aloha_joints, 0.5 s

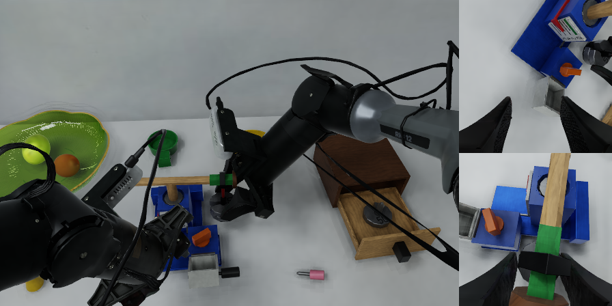R joints 28 128 -96 48 59 -97, 373 35 54, -8 61 -79, 99 15 2, 44. L joints -35 81 -42 3 30 -84, 246 112 93, 34 -22 -91, 61 -69 39, 49. Camera 8 25 540, 69 0 -72, -3 -100 -3
[-0.613, 1.419, -0.730, 0.056, 0.523, -1.461, 0.49, 0.480, 2.239, -1.669, 0.839, 1.026, -1.697, 0.44]

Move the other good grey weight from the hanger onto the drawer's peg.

[-0.613, 1.419, -0.730, 0.056, 0.523, -1.461, 0.50, 0.476, 2.196, -1.729, 0.797, 1.100, -1.615, 0.39]
